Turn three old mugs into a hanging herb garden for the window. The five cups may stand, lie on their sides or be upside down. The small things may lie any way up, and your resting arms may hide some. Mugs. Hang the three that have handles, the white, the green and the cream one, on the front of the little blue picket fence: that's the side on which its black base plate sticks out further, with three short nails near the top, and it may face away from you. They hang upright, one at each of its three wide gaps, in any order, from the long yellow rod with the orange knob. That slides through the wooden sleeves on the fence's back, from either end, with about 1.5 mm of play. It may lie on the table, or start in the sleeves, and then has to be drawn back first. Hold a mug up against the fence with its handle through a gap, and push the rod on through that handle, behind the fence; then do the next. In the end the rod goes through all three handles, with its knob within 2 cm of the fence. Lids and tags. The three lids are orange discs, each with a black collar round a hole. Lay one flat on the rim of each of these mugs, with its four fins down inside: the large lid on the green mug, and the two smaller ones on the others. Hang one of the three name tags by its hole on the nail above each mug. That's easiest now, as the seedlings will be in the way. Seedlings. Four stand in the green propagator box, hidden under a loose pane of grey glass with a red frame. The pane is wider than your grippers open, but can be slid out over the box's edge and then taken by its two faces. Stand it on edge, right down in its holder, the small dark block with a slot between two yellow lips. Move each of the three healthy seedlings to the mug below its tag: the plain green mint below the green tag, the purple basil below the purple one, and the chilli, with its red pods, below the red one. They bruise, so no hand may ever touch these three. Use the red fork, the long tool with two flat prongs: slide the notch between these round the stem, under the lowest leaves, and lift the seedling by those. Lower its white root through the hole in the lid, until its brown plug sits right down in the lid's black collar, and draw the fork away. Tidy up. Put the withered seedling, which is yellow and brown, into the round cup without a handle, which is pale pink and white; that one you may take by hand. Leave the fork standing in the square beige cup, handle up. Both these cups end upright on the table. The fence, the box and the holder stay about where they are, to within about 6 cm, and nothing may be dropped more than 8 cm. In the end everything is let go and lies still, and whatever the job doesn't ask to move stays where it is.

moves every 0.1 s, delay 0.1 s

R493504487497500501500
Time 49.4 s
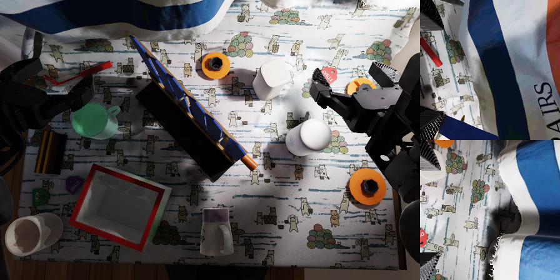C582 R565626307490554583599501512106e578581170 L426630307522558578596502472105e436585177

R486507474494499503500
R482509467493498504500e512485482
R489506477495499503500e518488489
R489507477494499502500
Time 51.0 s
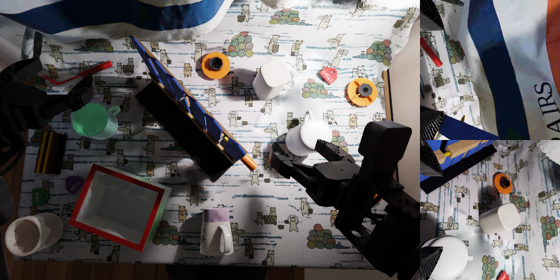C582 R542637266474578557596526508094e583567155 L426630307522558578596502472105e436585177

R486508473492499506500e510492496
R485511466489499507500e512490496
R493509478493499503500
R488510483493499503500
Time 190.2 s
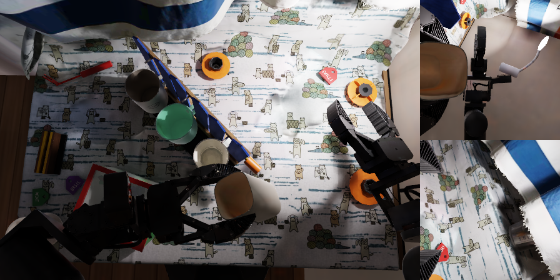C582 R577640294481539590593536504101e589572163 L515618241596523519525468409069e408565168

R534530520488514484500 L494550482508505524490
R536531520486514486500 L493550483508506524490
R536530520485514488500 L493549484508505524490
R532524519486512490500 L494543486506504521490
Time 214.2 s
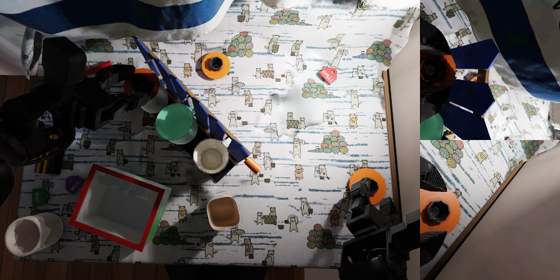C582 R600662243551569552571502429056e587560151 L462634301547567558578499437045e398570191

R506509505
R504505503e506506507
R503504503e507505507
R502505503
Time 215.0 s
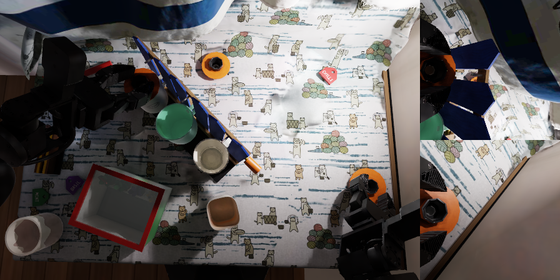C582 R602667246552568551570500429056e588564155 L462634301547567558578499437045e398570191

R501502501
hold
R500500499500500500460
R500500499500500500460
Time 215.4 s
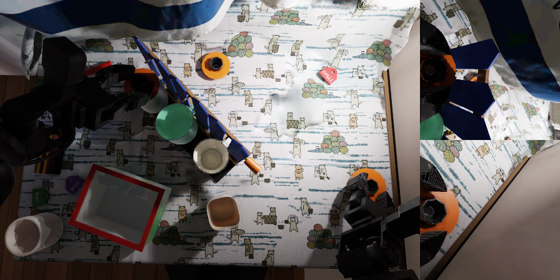C582 R602668246552568552570501429047e587565155 L462634301547567558578499437045e398570191

R500500499500500500460
R500500499500500500464
R500500499500500500464
R500500499500500500464
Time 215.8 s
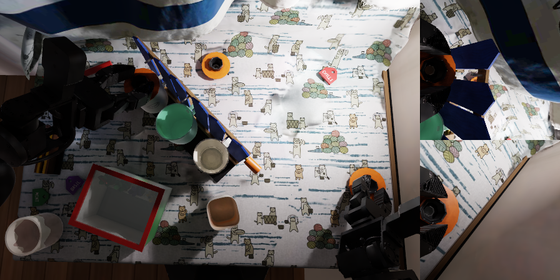C582 R602667246552568552570501429038e587565155 L462634301547567558578499437045e398570191

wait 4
R500496501 L499495499
R499491502 L499491498
R498483504501500501490 L498483497
R498479505 L496479497
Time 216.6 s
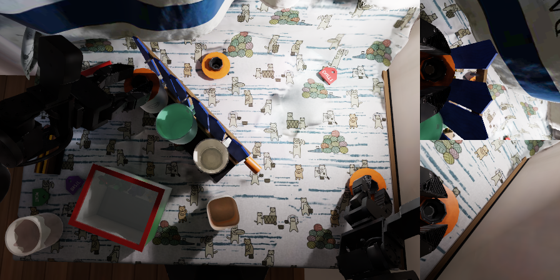C582 R601664246551569552570502429038e588564155 L462631300548567557578498437045e396567190

R484480520502499506490 L485484486500510500500
R469482535503499510490 L475493474499519499500
R461480544505499511490 L461510467497523502500
R458480544505498512490 L457520465497526504500
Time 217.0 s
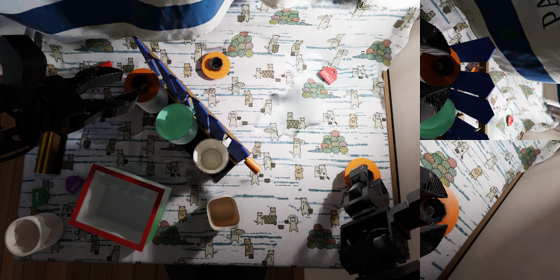C582 R591658256543572554570511429038e590564156 L455627291562566543561496421045e389557189

R457479541505497512490 L456525465498527505520
R457477540505496511490 L457526465499528506520
R457475537505495511490 L458526465500528507515
R458473536505495512490e494513511 L459525465501527507506
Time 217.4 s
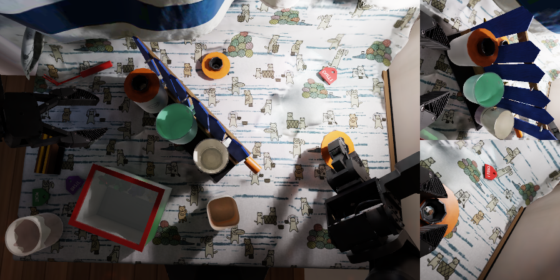C582 R576651269530575559570525433038e589569160 L440634279569570519528498404062e382548193

R458470533505494512490e495512511 L461525466502526509500e496498515
R459467533505494511490 L463526467503526510500
R459465530505493511490 L469526467503526509500
R458463528506492511490 L470527467502527510500
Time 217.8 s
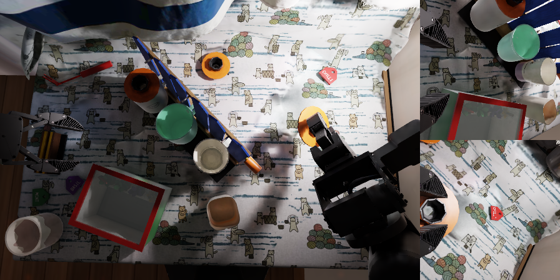C582 R556638282509575565569542442038e588574165 L424646262561579492484503401065e381547200

R458463524506490509490 L472529468502527510500
R456463521506489509490 L472530469503526510500
R455462519506488508490 L476527473503523508500
R455462517506488507490 L481523478502520506500
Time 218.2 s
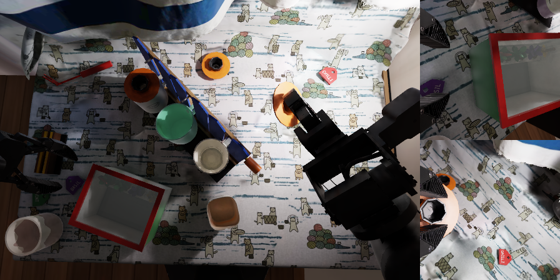C582 R538625290489571570571555456038e589578172 L412658248543587475447501415065e381550204

R454463514506487507490 L488516486502514505500
R453463511506485506490 L492511491501509503500
R453464508507484505490 L497505496501505501500
R452464506507484504490e494513524 L500502500
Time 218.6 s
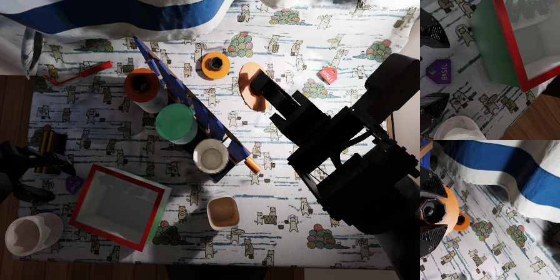C582 R519611294468563571572564475038e589582181 L408663243534589471435500424065e382552206

R451466501507483503490e492512526
R450465499508482503490
R449470493508480501490
R448473489508479499490
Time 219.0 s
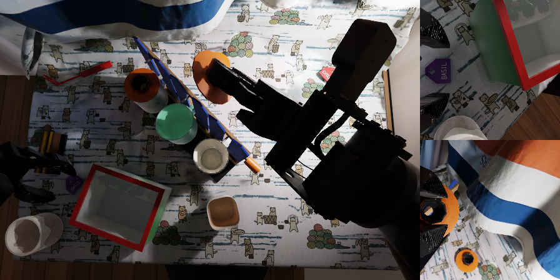C582 R499599292448556565574568500038e587587193 L408663243534589471435500424065e382552206

R448487484507478494490
R449498481508478490490
R454516481508479485490
R459530483508481481490
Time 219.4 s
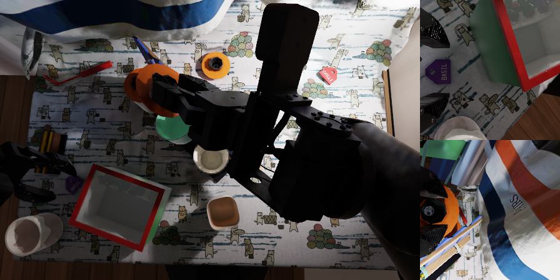C582 R479599284438558553578555530038e582590208 L408663244534589471435500424065e382552206

R467540488508483477490
R473544491509485476490
R486547496510488475490
R494550498510489474490e484496530
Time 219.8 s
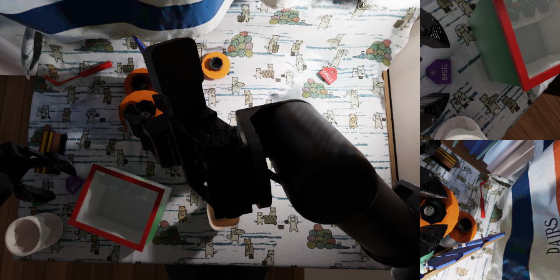C582 R469618280451572549583522551038e574591221 L408663244534589471435500424065e382552206

R508541503508494480490e497495523
R519532508507497485490
R520524507505499490490
R515517505503499493490
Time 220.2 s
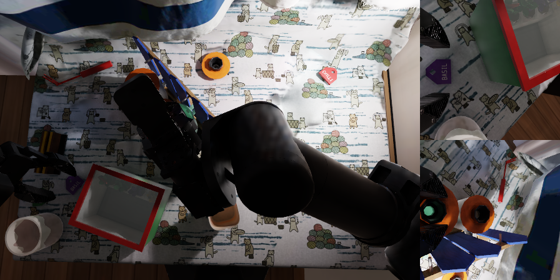C582 R474632282465577554582497557038e572590227 L408663244534589471435500424065e382552206

R507508502501499496490
R503502502
hold
R500499502
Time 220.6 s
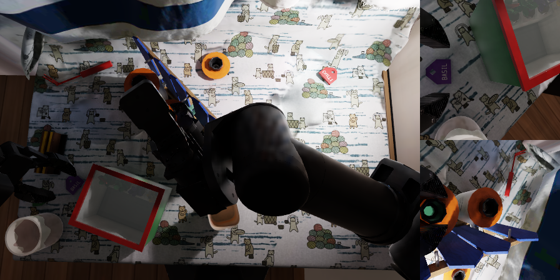C582 R476634282467578554582494557038e573590228 L408663244534589471435500424065e382552206

R501499502
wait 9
R501505501499500499490
R502509501498500497490
R502510501497499497490
